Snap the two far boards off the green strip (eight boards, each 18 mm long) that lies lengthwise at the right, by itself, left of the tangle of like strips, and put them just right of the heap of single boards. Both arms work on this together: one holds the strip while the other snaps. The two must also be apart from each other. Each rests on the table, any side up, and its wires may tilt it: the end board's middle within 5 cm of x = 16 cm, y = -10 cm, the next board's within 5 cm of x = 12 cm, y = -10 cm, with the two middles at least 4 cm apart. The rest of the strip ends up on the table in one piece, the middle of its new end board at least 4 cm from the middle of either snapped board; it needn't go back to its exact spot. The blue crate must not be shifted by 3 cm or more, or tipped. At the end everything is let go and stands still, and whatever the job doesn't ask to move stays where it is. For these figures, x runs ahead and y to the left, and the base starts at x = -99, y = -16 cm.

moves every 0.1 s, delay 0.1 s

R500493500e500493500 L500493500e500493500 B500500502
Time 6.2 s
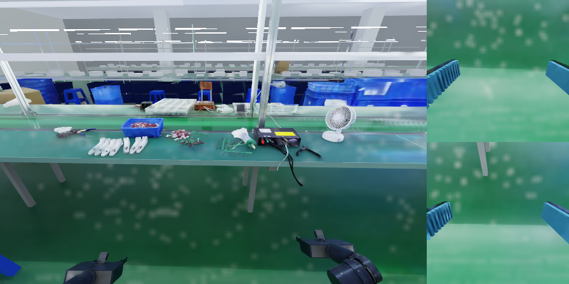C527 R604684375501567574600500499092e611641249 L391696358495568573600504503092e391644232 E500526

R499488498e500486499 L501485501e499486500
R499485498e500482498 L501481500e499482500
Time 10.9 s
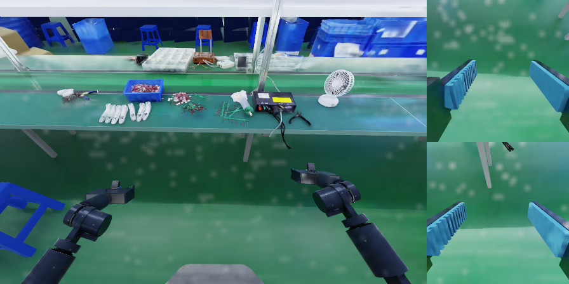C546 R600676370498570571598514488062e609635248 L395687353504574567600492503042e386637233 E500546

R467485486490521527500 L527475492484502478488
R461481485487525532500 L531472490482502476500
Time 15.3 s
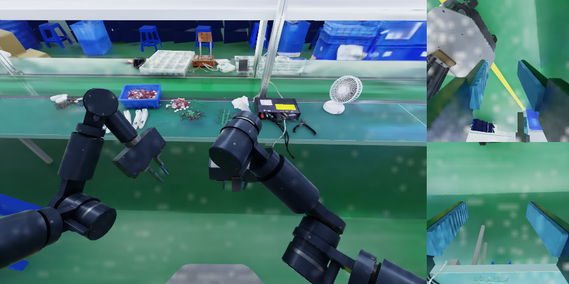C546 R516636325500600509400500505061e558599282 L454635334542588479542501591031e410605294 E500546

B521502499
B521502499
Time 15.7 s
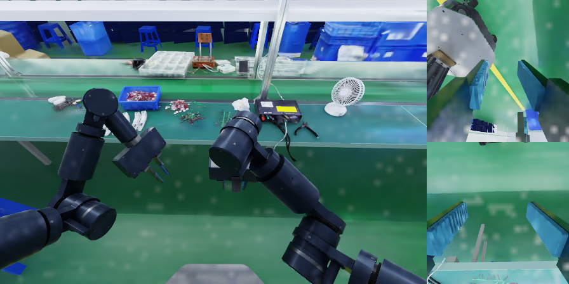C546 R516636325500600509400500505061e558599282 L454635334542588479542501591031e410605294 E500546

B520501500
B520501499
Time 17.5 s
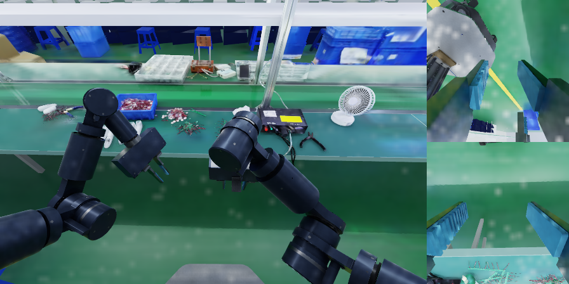C546 R516636325500600509400500505061e558599282 L454635334542588479542501591031e410605294 E500546

B521501499
B521501499
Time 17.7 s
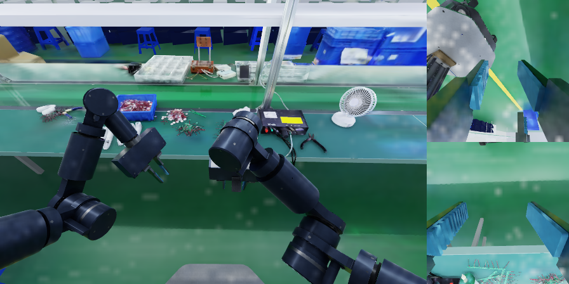C546 R516636325500600509400500505061e558599282 L454635334542588479542501591031e410605294 E500546

B521502499
B521502499
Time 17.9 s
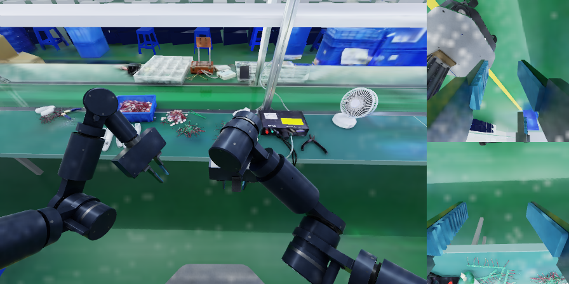C546 R516636325500600509400500505061e558599282 L454635334542588479542501591031e410605294 E500546

B521502499
B521501500
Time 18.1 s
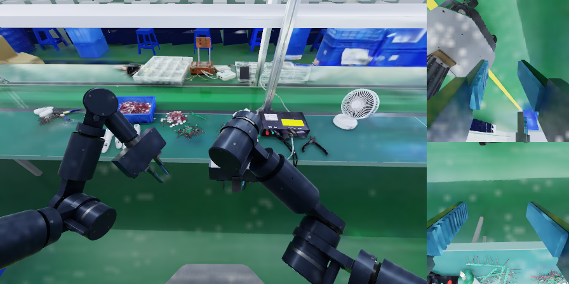C546 R516636325500600509400500505061e558599282 L454635334542588479542501591031e410605294 E500546

B520501500
B520501499
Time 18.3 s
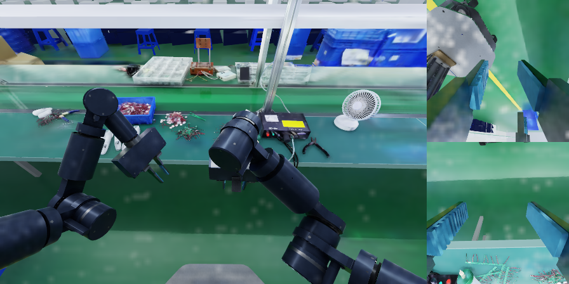C546 R516636325500600509400500505061e558599282 L454635334542588479542501591031e410605294 E500546

B520501499
B521501499
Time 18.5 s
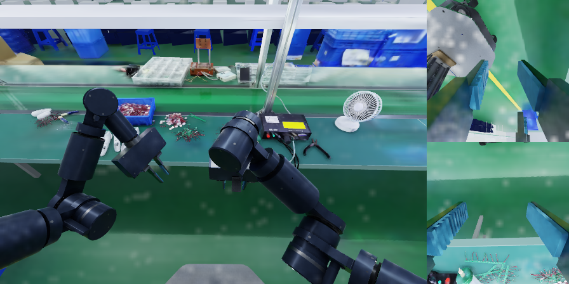C546 R516636325500600509400500505061e558599282 L454635334542588479542501591031e410605294 E500546

B521501499
B521501499
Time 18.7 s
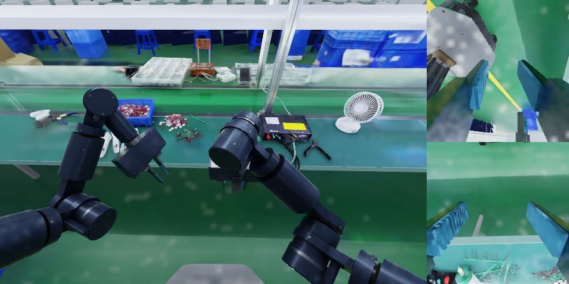C546 R516636325500600509400500505061e558599282 L454635334542588479542501591031e410605294 E500546

B521501500
B521501500
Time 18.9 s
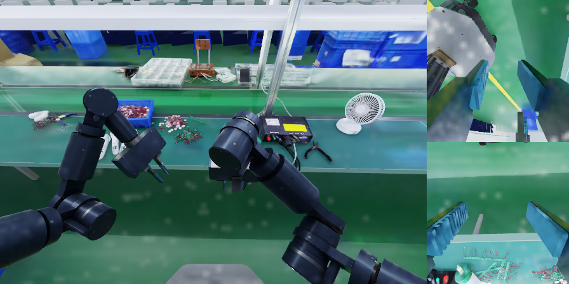C546 R516636325500600509400500505061e558599282 L454635334542588479542501591031e410605294 E500546

B521501499
B521501499
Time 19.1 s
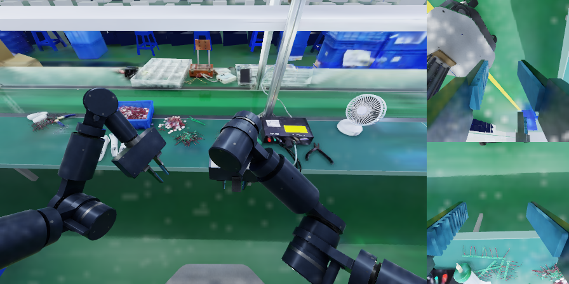C546 R516636325500600509400500505061e558599282 L454635334542588479542501591031e410605294 E500546

B520501499
B520502499
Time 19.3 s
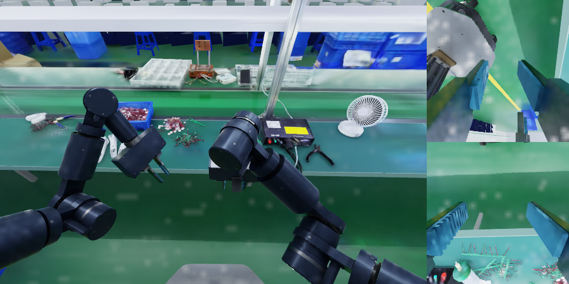C546 R516636325500600509400500505061e558599282 L454635334542588479542501591031e410605294 E500546

B520502499
B521502499
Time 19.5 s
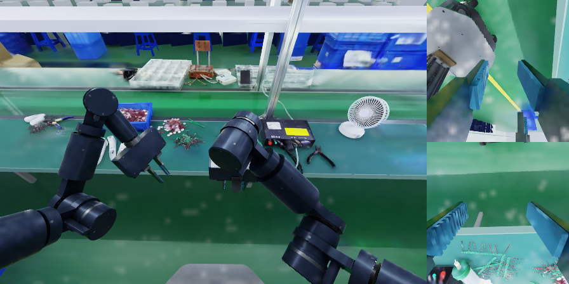C546 R516636325500600509400500505061e558599282 L454635334542588479542501591031e410605294 E500546

B521501499
B521501499
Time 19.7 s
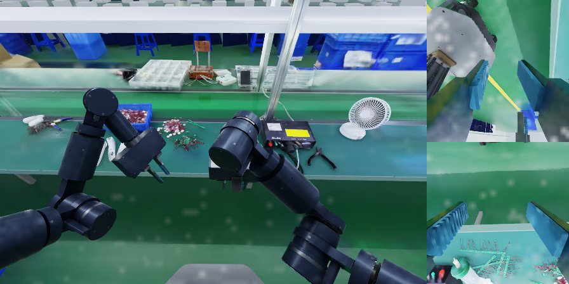C546 R516636325500600509400500505061e558599282 L454635334542588479542501591031e410605294 E500546

B521501500
B521501500
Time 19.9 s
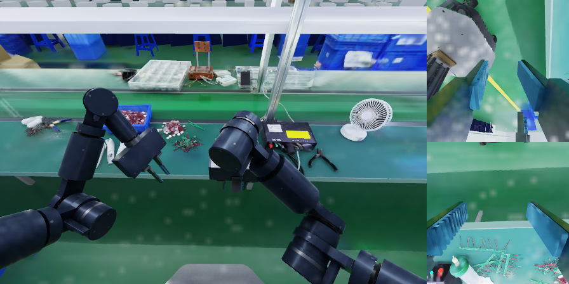C546 R516636325500600509400500505061e558599282 L454635334542588479542501591031e410605294 E500546

B521501500
B521501499
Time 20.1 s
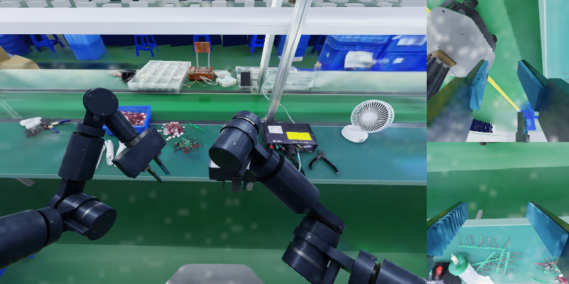C546 R516636325500600509400500505061e558599282 L454635334542588479542501591031e410605294 E500546

B521501499
B520501499
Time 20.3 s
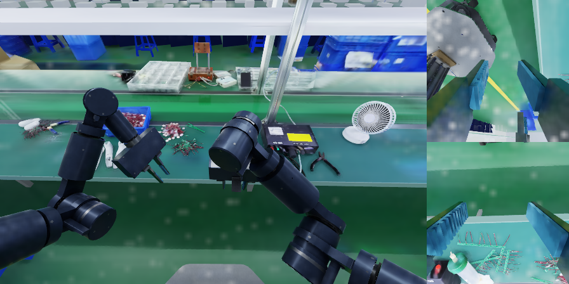C546 R516636325500600509400500505061e558599282 L454635334542588479542501591031e410605294 E500546

B520501499
B520501499
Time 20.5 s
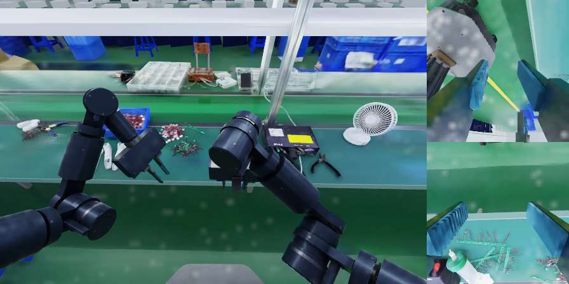C546 R516636325500600509400500505061e558599282 L454635334542588479542501591031e410605294 E500546

B521501499
B521501499
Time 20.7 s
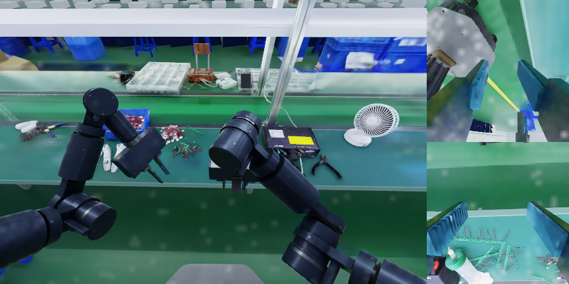C546 R516636325500600509400500505061e558599282 L454635334542588479542501591031e410605294 E500546

B521501500
B521501500
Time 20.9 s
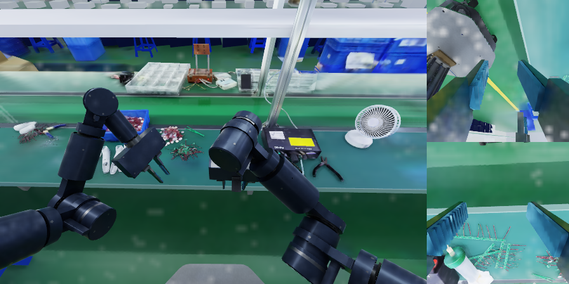C546 R516636325500600509400500505061e558599282 L454635334542588479542501591031e410605294 E500546

B521501499
B521501499
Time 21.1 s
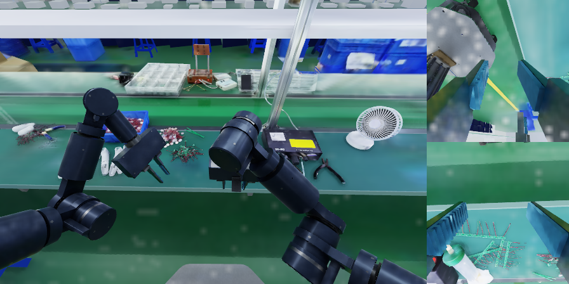C546 R516636325500600509400500505061e558599282 L454635334542588479542501591031e410605294 E500546

B521501499
B521501499
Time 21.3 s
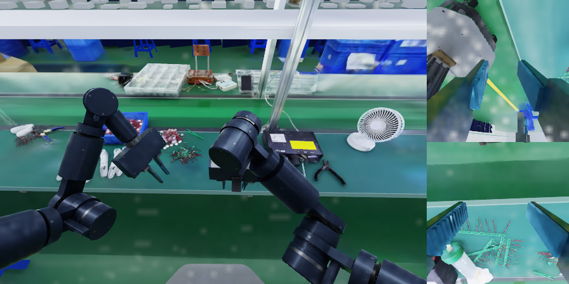C546 R516636325500600509400500505061e558599282 L454635334542588479542501591031e410605294 E500546

B520502499
B520502499
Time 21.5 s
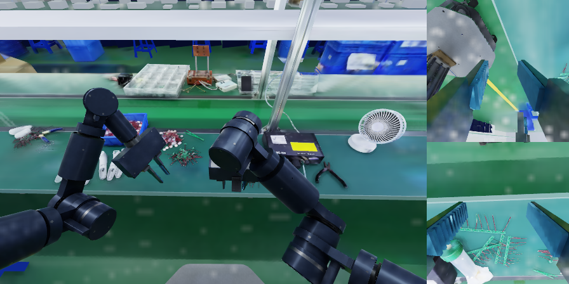C546 R516636325500600509400500505061e558599282 L454635334542588479542501591031e409605294 E500546

B520502500
B521501500
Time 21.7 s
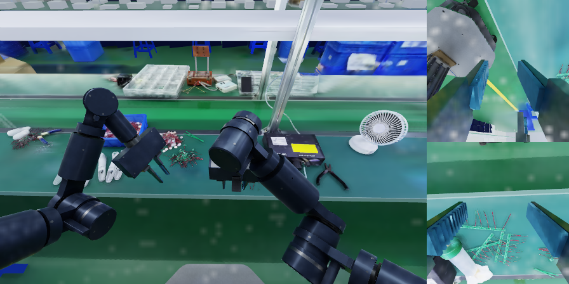C546 R516636325500600509400500505061e558599282 L454635334542588479542501591031e410605294 E500546

B521501499
B521501499
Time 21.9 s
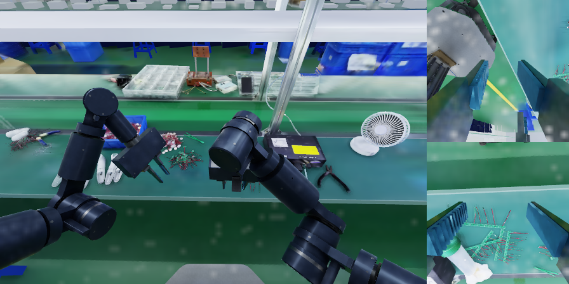C546 R516636325500600509400500505061e558599282 L454635334542588479542501591031e410605294 E500546

B521501499
B521501499
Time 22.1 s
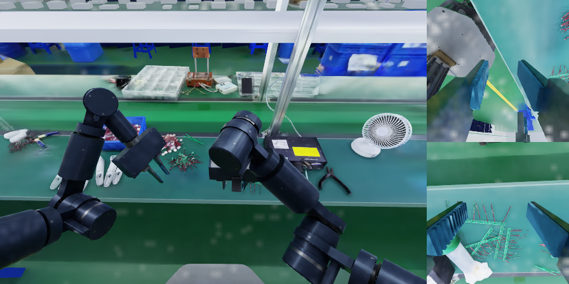C546 R516636325500600509400500505061e558599282 L454635334542588479542501591031e410605294 E500546

B521501499
B521501499
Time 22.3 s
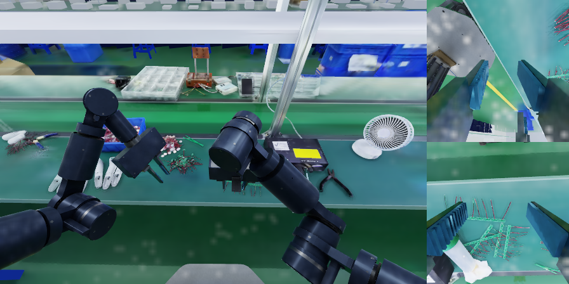C546 R516636325500600509400500505061e558599282 L454635334542588479542501591031e410605294 E500546

B521501500
B520501500
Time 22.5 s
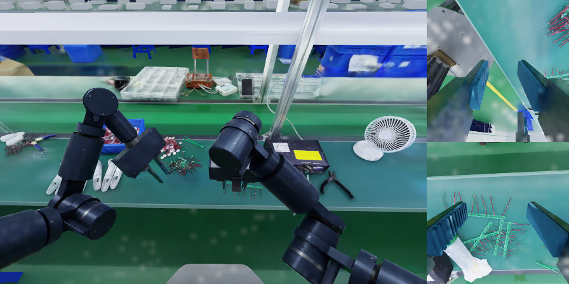C546 R516636325500600509400500505061e558599282 L454635334542588479542501591031e410605294 E500546

B520501499
B520501499
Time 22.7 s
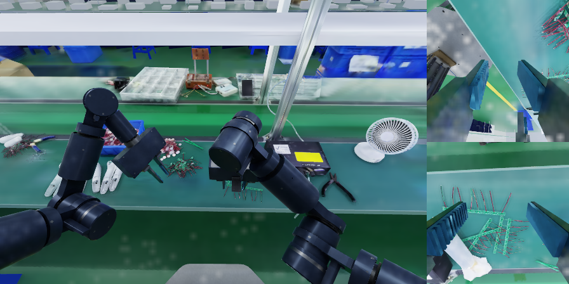C546 R516636325500600509400500505061e558599282 L454635334542588479542501591031e410605294 E500546

B521501499
B521501499
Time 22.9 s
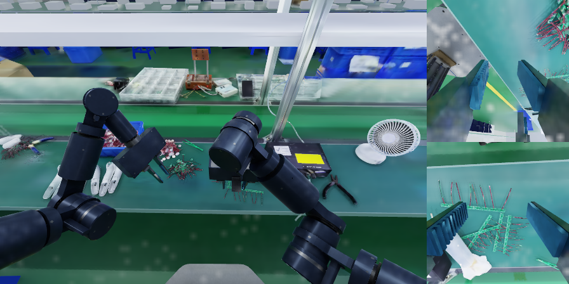C546 R516636325500600509400500505061e558599282 L454635334542588479542501591031e410605294 E500546

B521501499
B521501500
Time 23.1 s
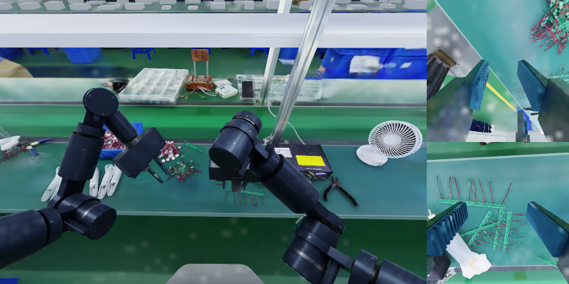C546 R516636325500600509400500505061e558599282 L454635334542588479542501591031e410605294 E500546

B521501500
B521501499
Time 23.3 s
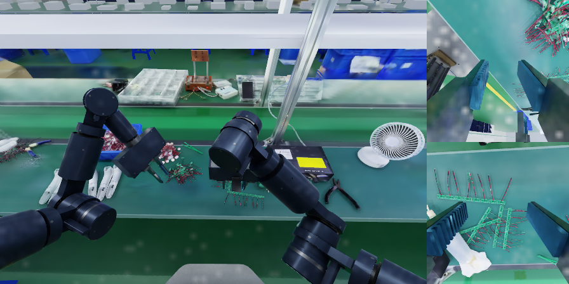C546 R516636325500600509400500505061e558599282 L454635334542588479542501591031e410605294 E500546

B521501499
B520501499
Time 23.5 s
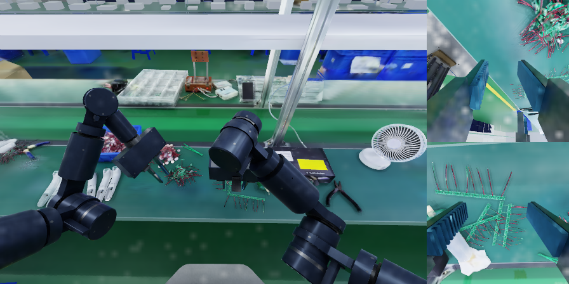C546 R516636325500600509400500505061e558599282 L454635334542588479542501591031e410605294 E500546

B520501499
B520501499
